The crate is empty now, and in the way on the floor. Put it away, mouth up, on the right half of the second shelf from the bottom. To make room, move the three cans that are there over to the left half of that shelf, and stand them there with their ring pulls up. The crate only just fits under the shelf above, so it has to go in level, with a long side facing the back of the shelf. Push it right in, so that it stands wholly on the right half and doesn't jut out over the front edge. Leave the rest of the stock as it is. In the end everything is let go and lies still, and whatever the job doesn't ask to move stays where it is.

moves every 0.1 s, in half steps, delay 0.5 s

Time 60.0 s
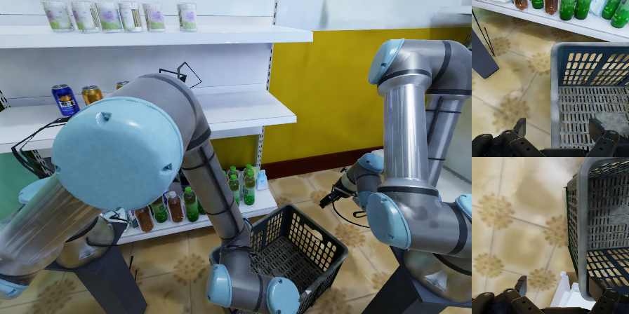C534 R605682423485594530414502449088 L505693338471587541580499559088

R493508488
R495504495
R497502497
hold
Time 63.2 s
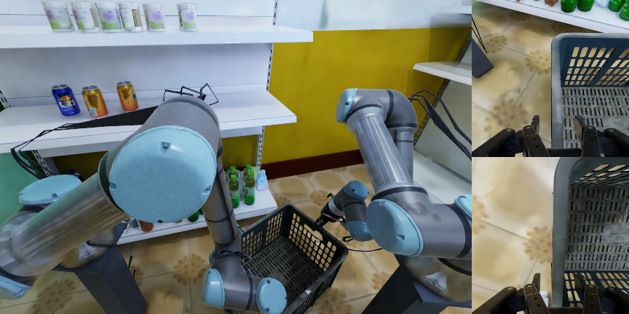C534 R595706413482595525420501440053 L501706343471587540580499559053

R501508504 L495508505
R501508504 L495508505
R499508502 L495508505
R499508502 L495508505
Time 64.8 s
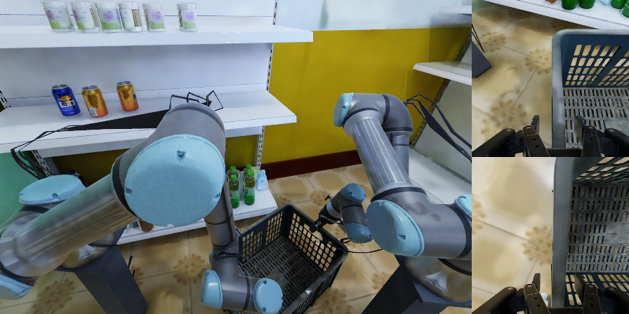C534 R594710414482595525420501440053 L499710345471587540580499559053

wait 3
R500500500500500500460 L501500498500500500460
R500500500500500500460 L501500498500500500460
R500500500500500500460 L501500498500500500460
hold
R500500500500500500460 L501500498500500500461
R500500500500500500471 L502500501500500500476
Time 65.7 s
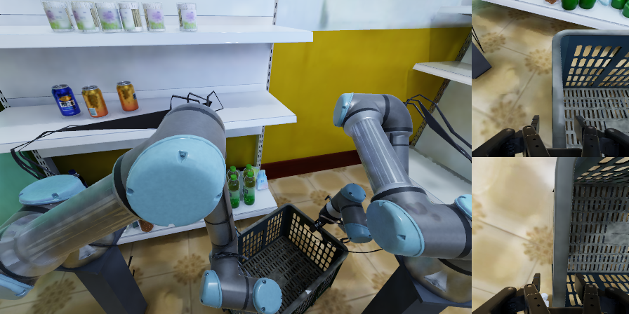C534 R594710414483595525420501441053 L499710345471587540580499559053

R500500500500500500483 L500500500500500500484
R500500500500500500483 L500500500500500500484
R500500500500500500483 L500500500500500500484
hold
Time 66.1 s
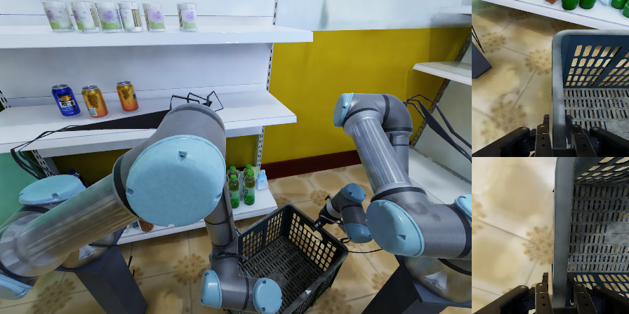C534 R594710414483595525420501441023 L499710345471587541580499559021

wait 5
R500488500 L498488499
R500476500 L498476501
R498464499 L495464503
R498456501500502500490 L495454503
R498452501 L495452505
R498450501 L493450504
R498448501 L495448505500502500490
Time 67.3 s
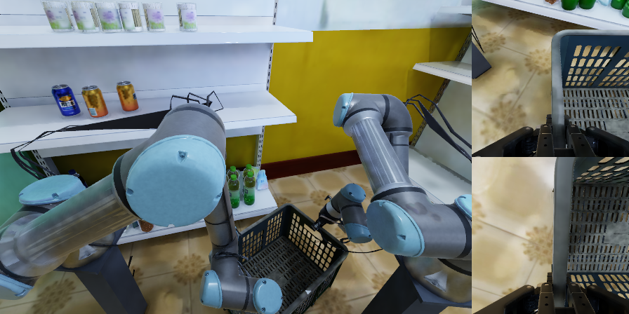C534 R594710414482595525420501441017 L499710345471587541580499559017

R498448501 L492448506
R496448501 L492448506
R496448501500502500490 L490450507
R496448501 L490450507500502500490
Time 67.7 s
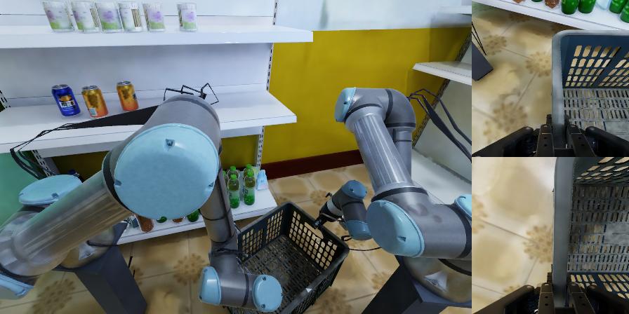C534 R594705414483595525419501441017 L499705345471587540580499559017

R496450501 L490450507
R496450501 L490450507500504500490
R496450501502502501490 L488450507
R494450500 L487450509
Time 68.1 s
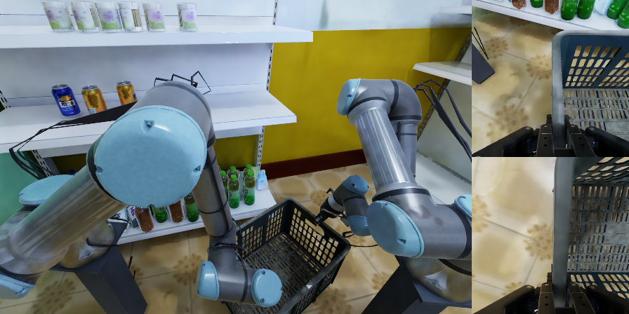C534 R594699414483595525419501441017 L498699346471587541581499559017

R494448500502504501490 L487450509
R494448500 L487450509
R494448500 L487450509500502500490
R494450500 L487450509
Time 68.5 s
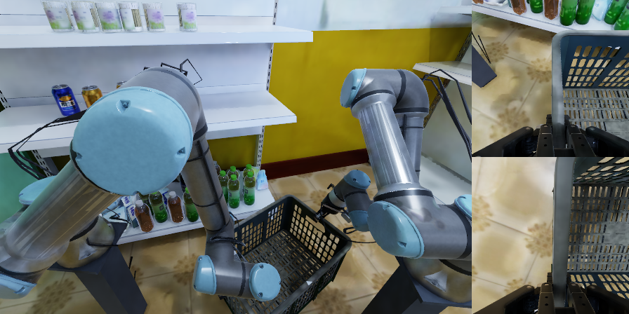C534 R593694414483595525419500442017 L497694346472587541581499558017

R494450500 L487450509500504500490
R494450500500502500490 L487450509
R494450500 L487450511
R494450500500504500490 L487448511
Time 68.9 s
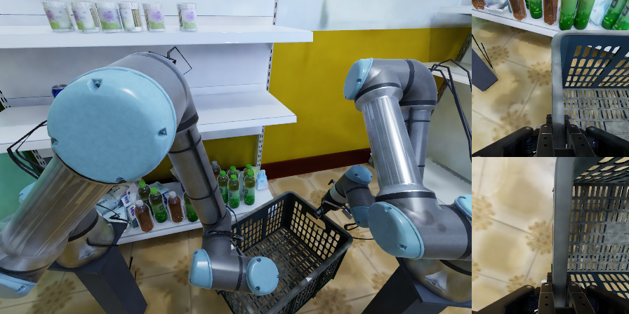C534 R592688414483595525418500443017 L496688347472587541582499557017

R494450500 L487450511499502502490
R494450500 L485450510499504502490
R494450500 L485450510
R494450500500504500490 L485450510
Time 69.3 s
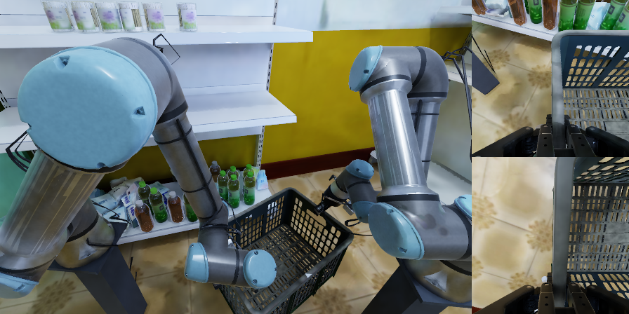C534 R592682414483595525418500443017 L494682348473587541583499556017

R492452500 L485450510
R492452500 L485450510502504501490
R492452500 L485452510
R494452500502504501490 L485452510
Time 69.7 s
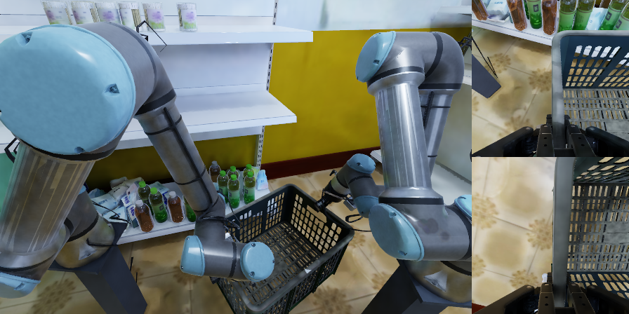C534 R591676414483595525417500445017 L493676349473587541583500556017

R494450500 L485452510
R494450498 L485452510500504500490
R492450498 L485450510
R492452498500504500490 L485450510
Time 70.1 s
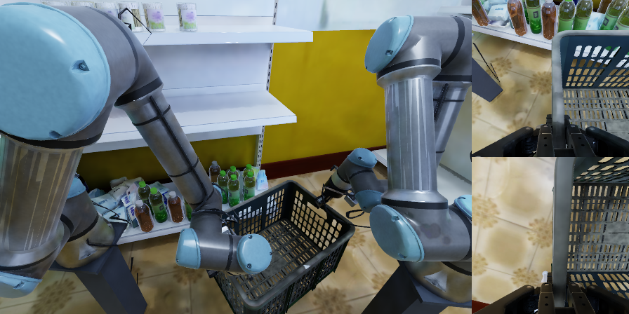C534 R590671414484595525416500446017 L491671350473587542584500555017

R492452500 L482450512
R492452500 L482452512500504500490
R492452500 L484452512
R492452500502504501490 L484452512
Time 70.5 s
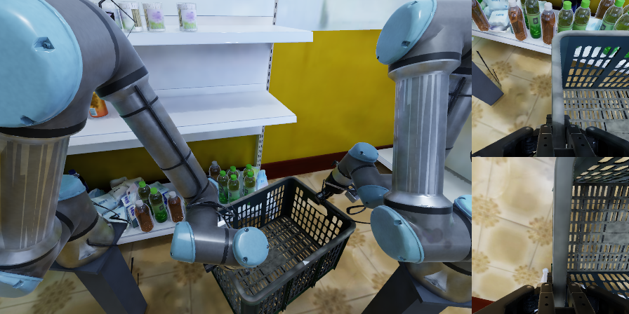C534 R589665413484595526415500447017 L489665351474587542585500553017

R492452500 L484452512
R492452500 L484452512500504500490
R492452500500504500490 L484452512
R491450502 L484452512
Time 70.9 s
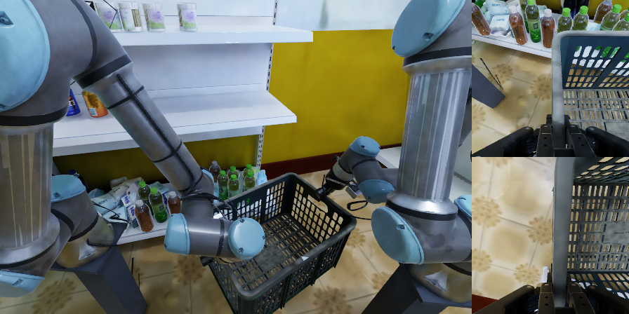C534 R588660413484595526415500448017 L487659352474587542585500552017

R491450502 L482452512500504500490
R491450502500504500490 L482452512
R490452499 L482452512
R492452500 L482452512502504501490
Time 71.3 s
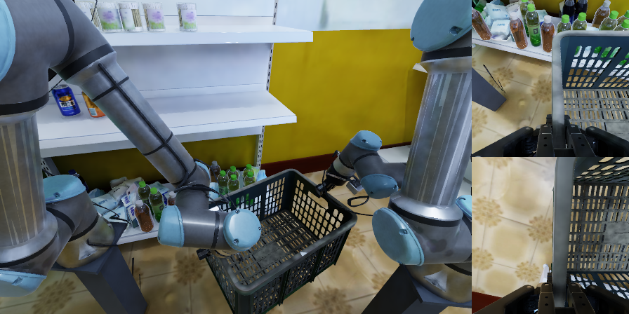C534 R587654413484595526414500449017 L486654353475587543586500551017

R492452500502504501490 L482452512
R492452500 L482452514
R492452500 L482452514500504500490
R491452502502504501490 L482452514
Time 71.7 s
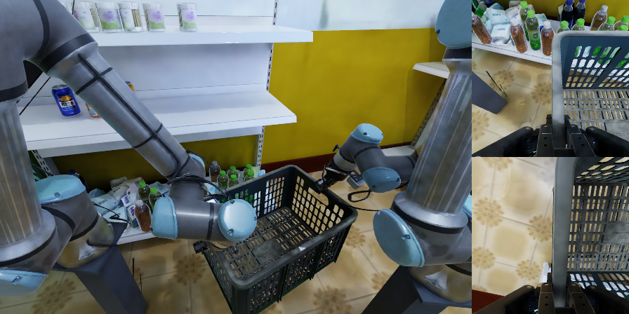C534 R586649413485595526413500450017 L484648355475587543587500550017

R491452502 L482452514500504500490
R489452501500504500490 L482452512
R490450499 L482452512500504500490
R490450499500504500490 L482452512
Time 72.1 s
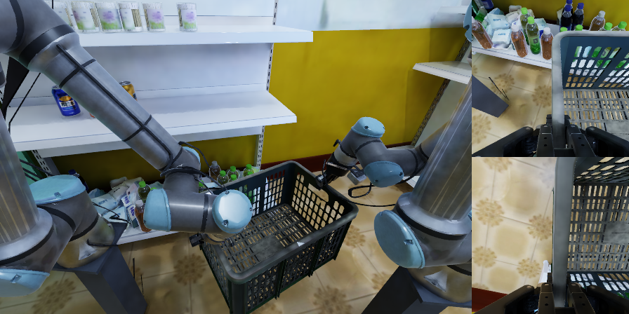C534 R585643412485595526413500451017 L482643356476587543587500549017

R492450500 L482452512500504500490
R492452500502504501490 L482454514
R492452500 L482454514502504501490
R490452499502504501490 L482454514
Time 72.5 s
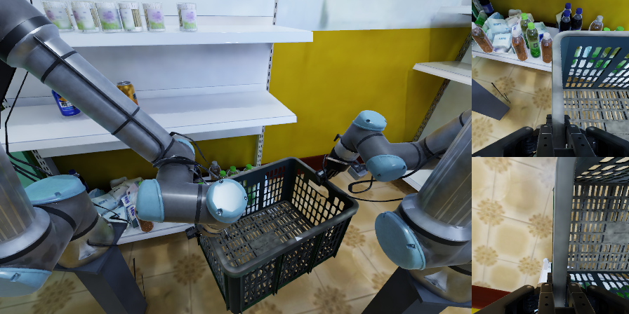C534 R584638412485595527412500452017 L480637357476587544588500548017

R490452499 L482454514502504501490
R490452499501504498490 L482452514
R490452499 L482452514500504500490
R490450499500504500490 L482452514
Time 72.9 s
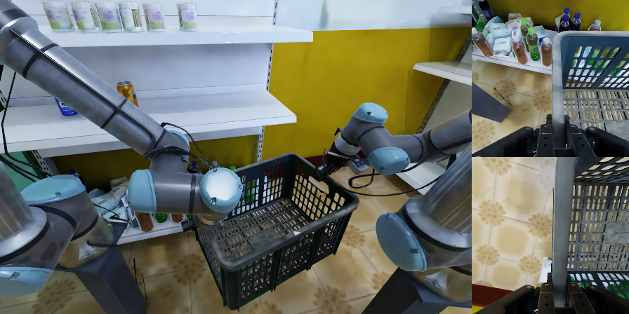C534 R583632412486595527411500454017 L478632358477587544589500546017

R492452500 L482452514500504500490
R492450500502504501490 L482452512
R492452500 L482452512500504500490
R491450502502504501490 L482452512
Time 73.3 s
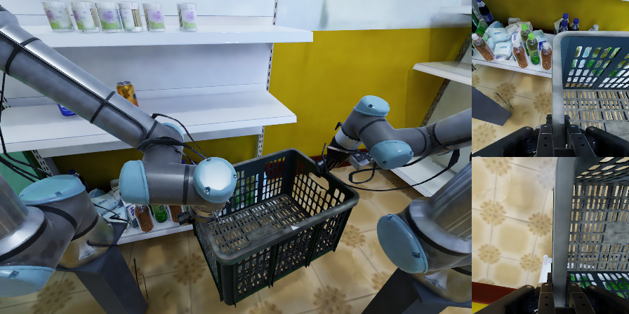C534 R582627412486595527411500455017 L476626360478587545589500545017

R491450502 L484452512500504500490
R491450502500504500490 L484452514
R492450500 L484452514500504500490
R492452500500504500490 L482452514
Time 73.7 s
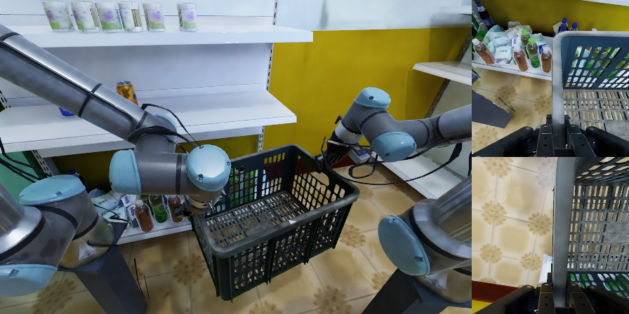C534 R581622411486595527410500456017 L474621361478587545590500544017

R492452500500504500490 L482452514502504501490
R490452499502504499490 L482452512502504501490
R492452500502506499490 L482452512
R492450500 L484452512500504500490
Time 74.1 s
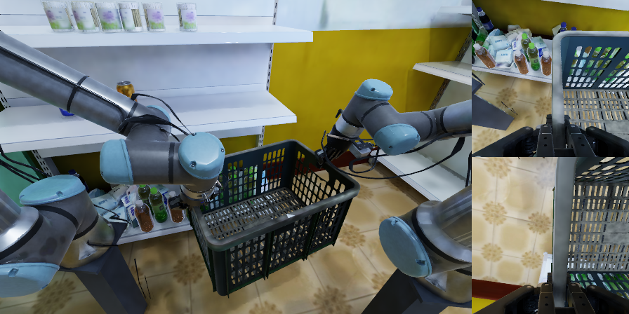C534 R579616411487595527409499458017 L472615362479587545591500542017

R492450500 L484452512
R492450500 L484452514500504500490
R492450500500504500490 L484452514
R492452500 L484452514499504502490
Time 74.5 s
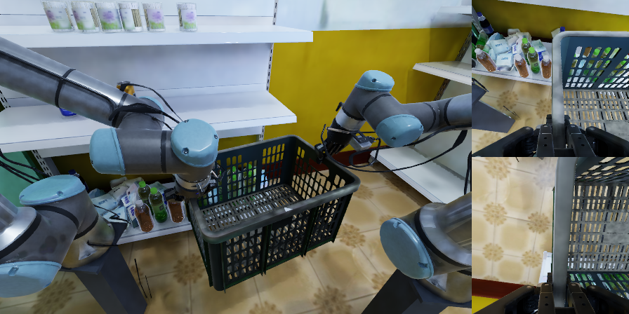C534 R578611411487595527409499459017 L470610364480587545591500541017

R492452500 L482452514
R490452499500504500490 L482452512500504500490
R490450499 L482452512
R490450499502504501490 L484452512502504501490
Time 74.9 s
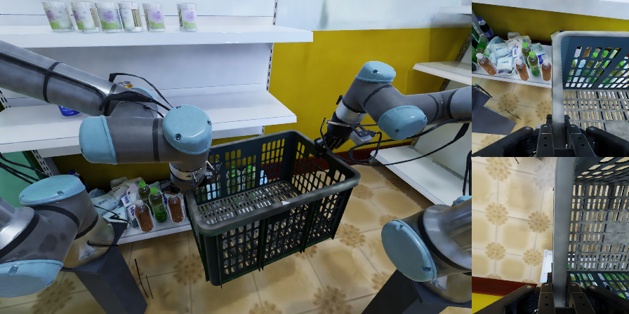C534 R577605411488595528408500461017 L468604365480587546592500540017

R492450500 L484452512
R492450500502504501490 L484450512502504501490
R492450500 L484450512
R492450500500504500490 L484450512500504500490
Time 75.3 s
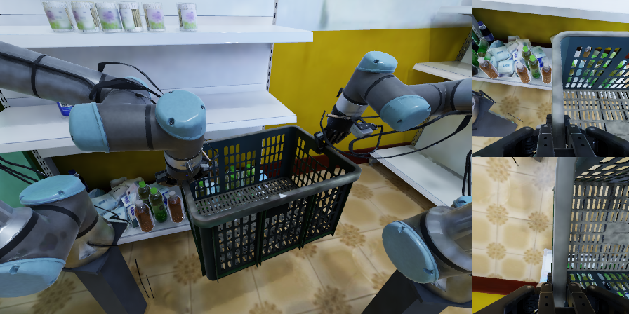C534 R576600410488595528408499462017 L466599366481587546592500538017

R492450500 L484450514
R492450498500504500490 L484452514500504500490
R492450498 L484452512
R492450498502504501490 L484452512500504500490
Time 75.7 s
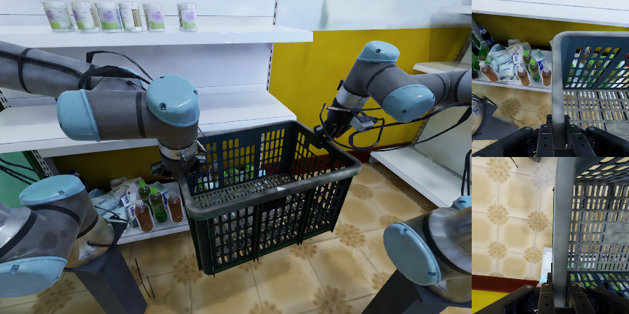C534 R575594410488595528407499463017 L465593367481587546593500537017

R492450498 L484450512
R492450500502504501490 L484450512
R492450500 L484450512500504500490
R492450500501504498490 L484450512
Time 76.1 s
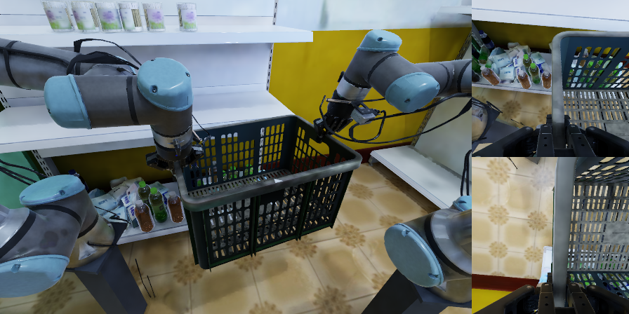C534 R573589410488595528407499464017 L463588369482587546593500536017

R492450498 L484450512
R492450498501504498490 L485450510500504500490
R492452498 L485450510
R492452498500504500490 L485450510
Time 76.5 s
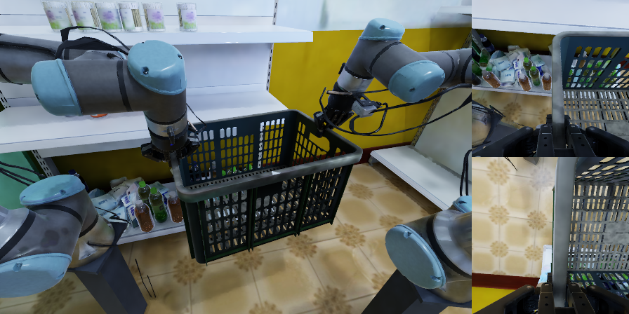C534 R572583410489595528406499466017 L461582370483587546594501534017

R492452500 L485450510502504501490
R492452500502504501490 L485450510
R492450500 L485450510
R492450500502504501490 L486450513502504501490
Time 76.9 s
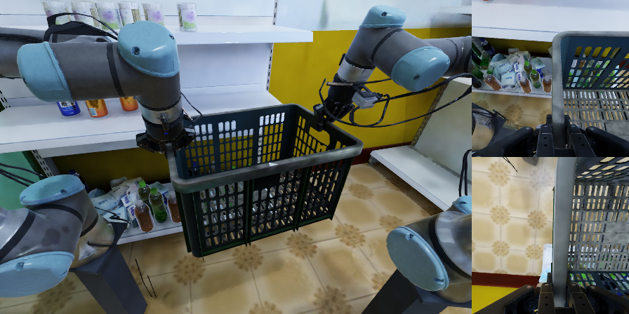C534 R571578409489595528406499467017 L459576371483587547594501533017

R494450498 L486450513
R494450498500504500490 L486450513
R494450498 L487450511
R492450498 L487450511500504500490
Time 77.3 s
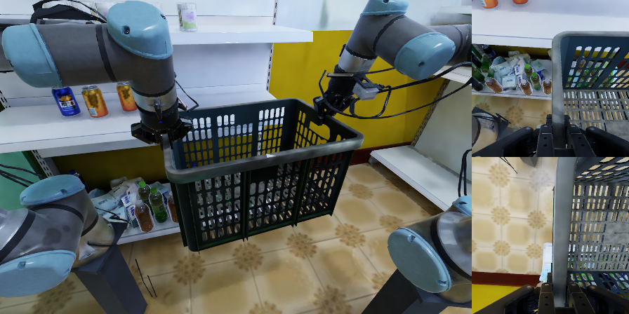C534 R570572409490595529405499468017 L458571372484587547595501532017

R492450498500504500490 L485448510
R492450498 L485448510
R492450498 L487448511
R494450500 L487448511
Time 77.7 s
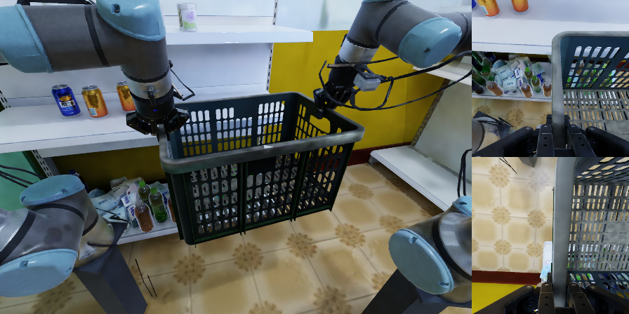C534 R569566409490595529405499469017 L456565374484587547595501530017

R494450500500504500490 L487450511500502500490
R494450500 L487450509
R494450498 L487450509
R494450498 L487448509500504500490
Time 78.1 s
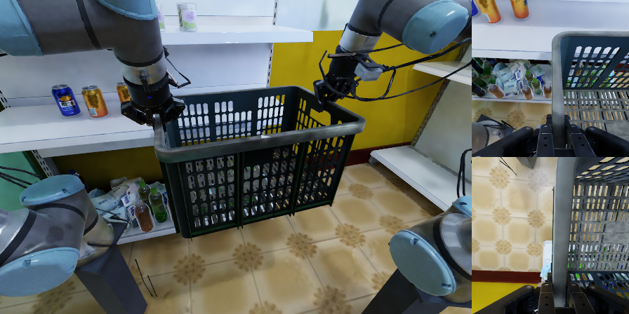C534 R568561409490595529404499471017 L455559375485587547596501529017

R494450498502504499490 L487448509
R494450498 L487448509
R494450498 L488448507
R494450498 L488448507
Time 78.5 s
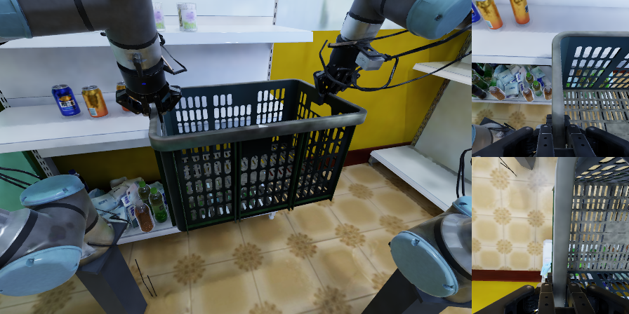C534 R567555409490595529404499472017 L454554376485587547596501528017

R494450498 L490448507502502501490
R496450499500502500490 L490448507
R496450499 L490448507
R496450499 L489448509502502501490
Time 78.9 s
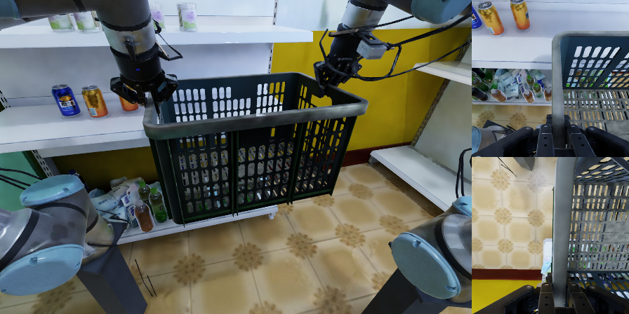C534 R566549408491595529404499473017 L452548377485587547596501527017

R496450499 L489448509
R496450499500504500490 L489448509
R496450499 L490448507500502500490
R496450499 L490448507
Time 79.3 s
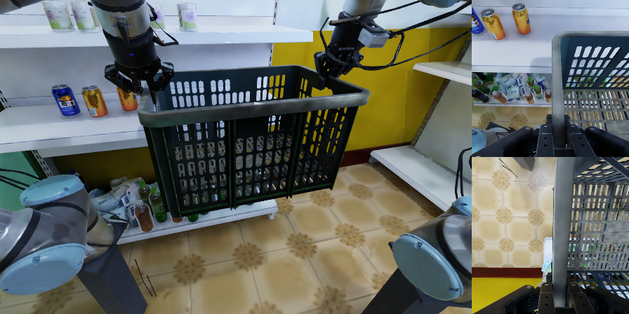C534 R565544408491595530404499473017 L451542377486587548596501526017

R496450499 L490448507
R498460499 L492460506
R500472500 L493470504
R500482500 L495482503
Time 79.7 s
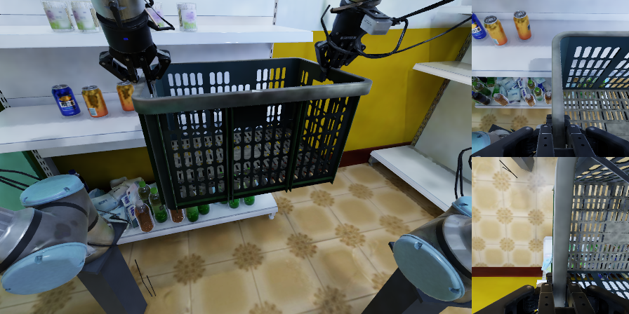C534 R564538408491595529403499474017 L450536378486587548597501526017

R502490501 L496490501
R502494501 L498494501
L498496501
L498496501
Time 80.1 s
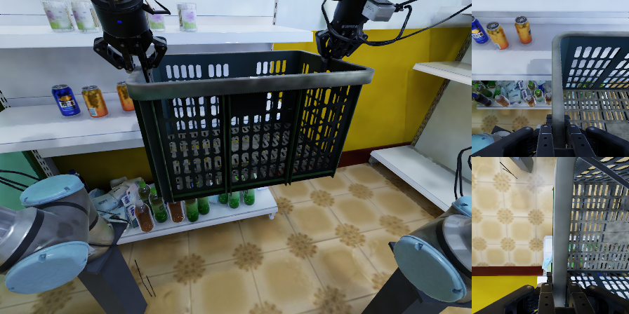C534 R564532408491595529403499475017 L449531379486587548597501525017

L498496501
L498496501
L498496501
L498496501
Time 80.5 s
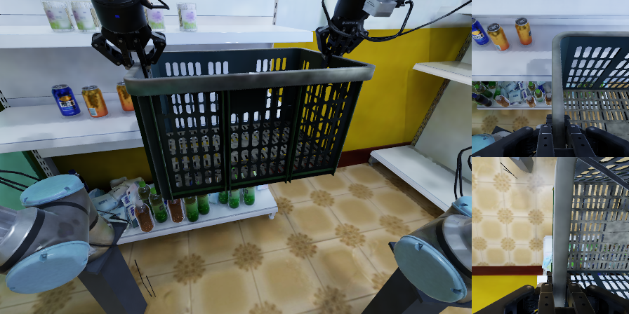C534 R564531408491595529403499475017 L449529379487587548597501525017

L498496501
L498498501
L498498501
L498498501
R499498512 L494496513504500501490
R494500523504500501490 L492494523
R491500533 L491494533506500502490
R490498537508500502490 L490494537506500502490
R490498537506500502490 L490494537
R490498537 L490496535
R491498533 L491496533
R491498531 L491496531
R492496527 L492496529
R492494527 L492494527
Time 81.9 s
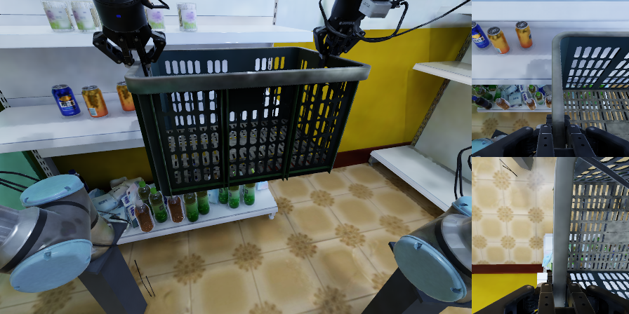C534 R563531411491595531403499475017 L448529382486586549597502525017

R493492525 L493492525
R493490525 L493492525
R493490525 L493492525
R493492525 L493494525
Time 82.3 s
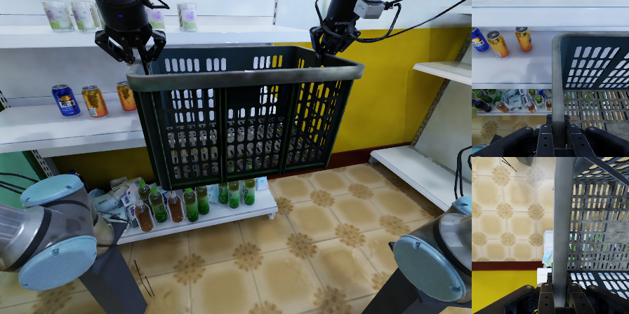C534 R562531415491594532403499475017 L447529386485586550597502525017

R493494525 L492494527
R492496527 L492496527
R491496531 L493498531
R490496535 L492498535
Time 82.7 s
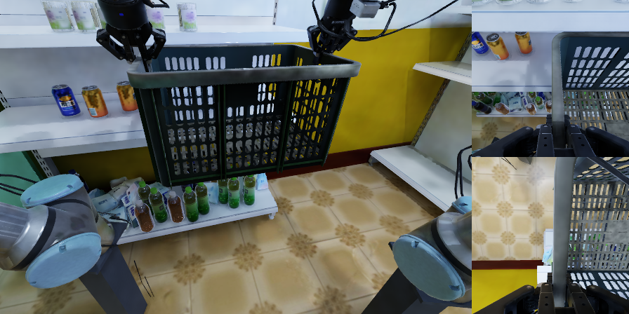C534 R561531418491594532403499475017 L447528389485586550597502525017

R489498539 L491498541
R488498542 L488498544
R487498546 L487498546
R487498548 L487498548
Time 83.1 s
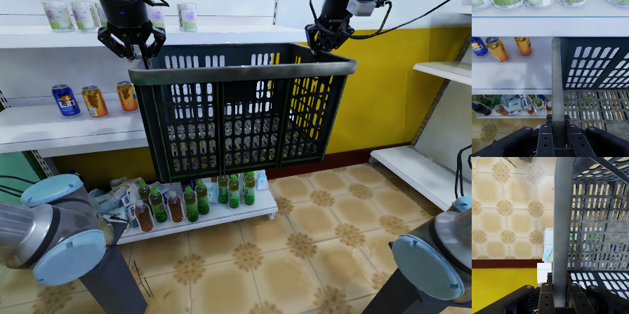C534 R560530421491594532403499475017 L446528392486586550597502525017

R487498548 L487498548
R487498548 L487498548
R488498544 L488498544
R488498544 L489498547
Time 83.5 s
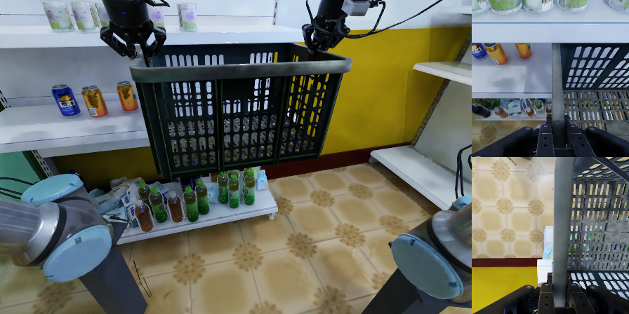C534 R559530426491594532403499476017 L445528396486586550597502525017

R487498546 L489500547
R487498546 L488500549
R487498548 L488500549
R487498546 L487500548
